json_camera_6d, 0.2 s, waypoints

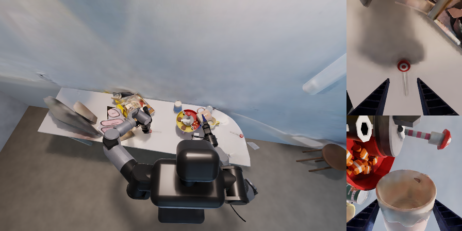R 227 19 1135, -25 -82 51, -26 -45 -85, 84. L -207 119 1271, 0 40 91, 12 -91 40, 51. Camera 1270, -1 -40 -92
{"right": {"position": [0.227, 0.019, 1.135], "rotation": [-0.934, 0.344, 0.100, -0.258, -0.453, -0.853], "gripper": 0.084}, "left": {"position": [-0.207, 0.119, 1.271], "rotation": [-0.993, -0.108, 0.051, 0.119, -0.908, 0.401], "gripper": 0.051}}

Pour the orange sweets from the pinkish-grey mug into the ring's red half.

{"right": {"position": [0.241, 0.013, 1.137], "rotation": [-0.958, 0.259, -0.121, -0.045, -0.554, -0.832], "gripper": 0.043}, "left": {"position": [-0.207, 0.119, 1.271], "rotation": [-0.993, -0.107, 0.051, 0.118, -0.909, 0.401], "gripper": 0.052}}
